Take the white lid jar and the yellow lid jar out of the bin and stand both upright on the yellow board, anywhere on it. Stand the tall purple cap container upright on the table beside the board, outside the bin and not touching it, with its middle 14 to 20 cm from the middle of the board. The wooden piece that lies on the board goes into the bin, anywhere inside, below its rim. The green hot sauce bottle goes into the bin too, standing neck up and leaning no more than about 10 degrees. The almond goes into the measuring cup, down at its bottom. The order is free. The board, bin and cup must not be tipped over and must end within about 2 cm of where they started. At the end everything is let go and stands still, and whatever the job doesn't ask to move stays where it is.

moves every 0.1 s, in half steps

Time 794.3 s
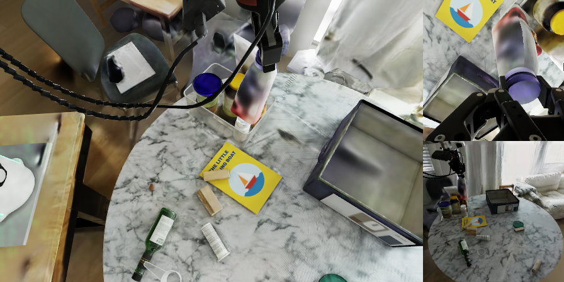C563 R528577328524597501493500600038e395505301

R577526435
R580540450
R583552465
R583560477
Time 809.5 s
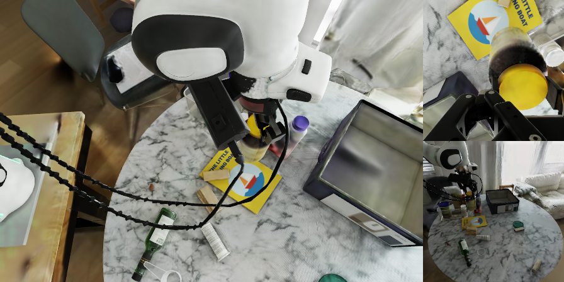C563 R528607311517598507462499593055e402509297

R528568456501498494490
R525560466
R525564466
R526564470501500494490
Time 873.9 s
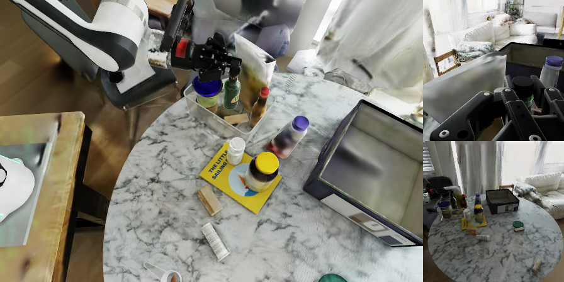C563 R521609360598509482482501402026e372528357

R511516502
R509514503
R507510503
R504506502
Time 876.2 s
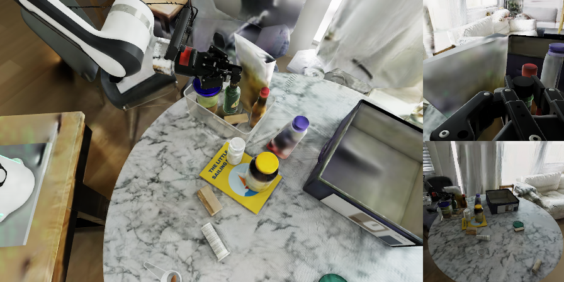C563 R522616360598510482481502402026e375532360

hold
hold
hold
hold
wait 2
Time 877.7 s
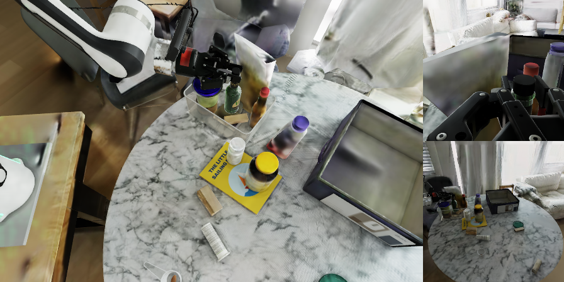C563 R522617360598510482481502402038e375532360

R499500498499500498513
R492490498
R481482501
R454470507
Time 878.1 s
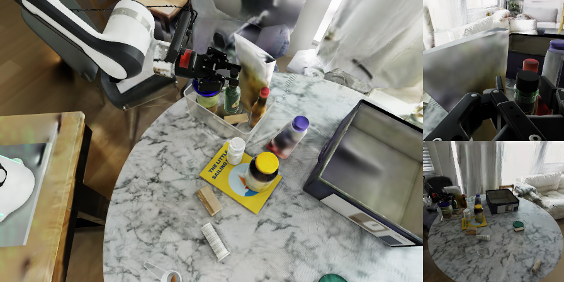C563 R522618360598510482482502402047e374533360

R430460511
R434460509
R430452507500502500506
R432446500499502503506
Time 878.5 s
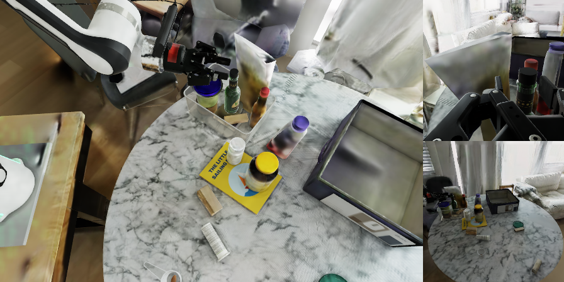C563 R514615364598508483483503401050e368530360

R438446494498504504519
R446454491498504504514e457442455
R453466491498504504512e466452461
R462474490496504505500
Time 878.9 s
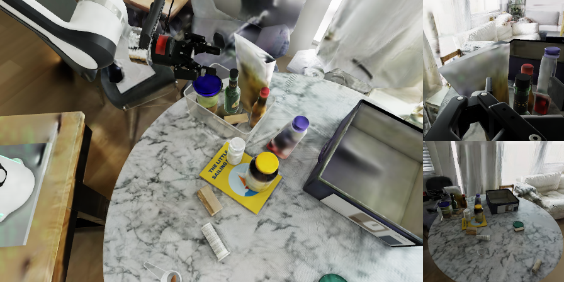C563 R508610365598508483483504402067e362525356

R466478489495504503500
R473480489495502503500
R474482491
R473484492
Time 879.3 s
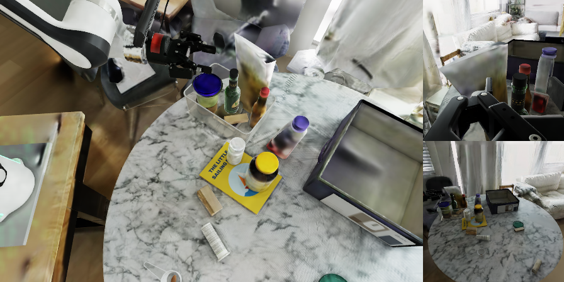C563 R505609365598508483483504402067e360523355

R471486493
R474486494
R480488492
R484488491497504502500
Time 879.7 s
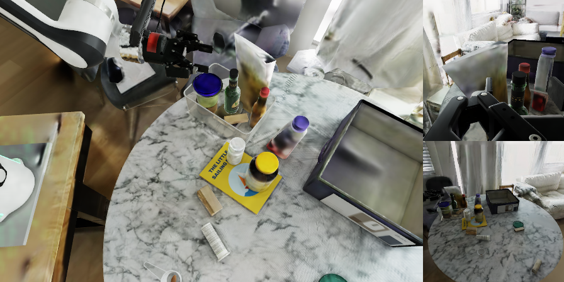C563 R503609365598508484483504401067e358522354

R489488491497504502500
R489488491495504503500
R490488492495502503500
R490490492
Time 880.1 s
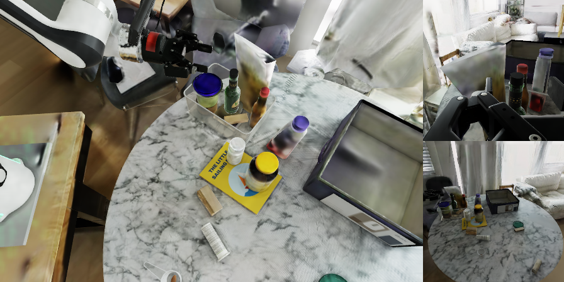C563 R502608365598508483482503402067e358521353

R492492496
R495496496
hold
hold
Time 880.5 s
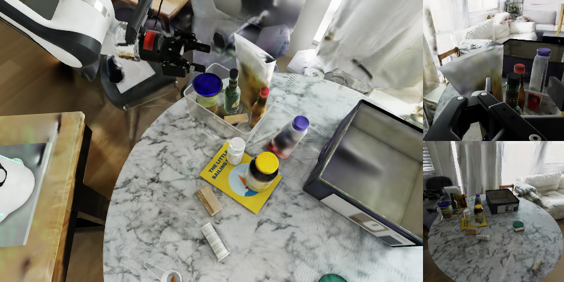C563 R501607364598510482482502402067e358519351

hold
hold
hold
hold
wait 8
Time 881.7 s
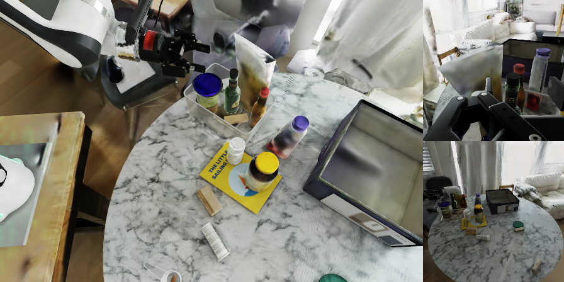C563 R501607364598509482482502402067e358519351

hold
hold
hold
hold
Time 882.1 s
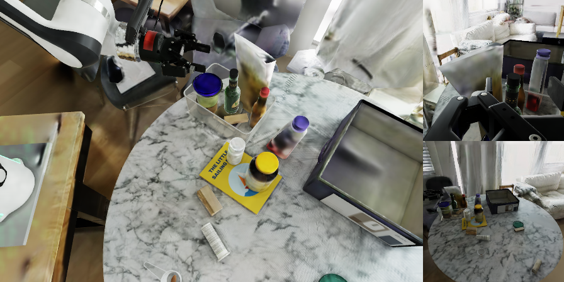C563 R501607364598509482482501402067e358519352

hold
hold
hold
hold
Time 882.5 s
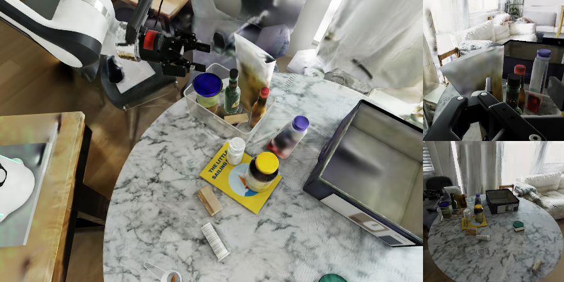C563 R502607364598509482482501402067e358519352

done
